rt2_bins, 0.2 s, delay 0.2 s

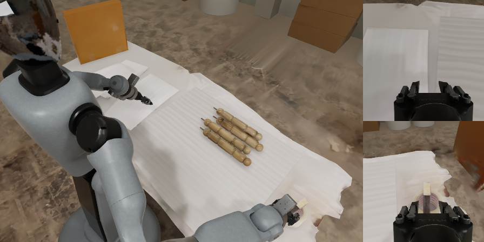R 384 -737 151, 71 -23 -67, -31 -95 1, 45. L 481 161 98, 59 2 -81, 3 -100 0, 45. Camera -172 -649 1077, 50 43 -75, 65 -76 -1

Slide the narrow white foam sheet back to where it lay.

0 128 128 128 128 128 128 140 129 128 129 128 127 128 143
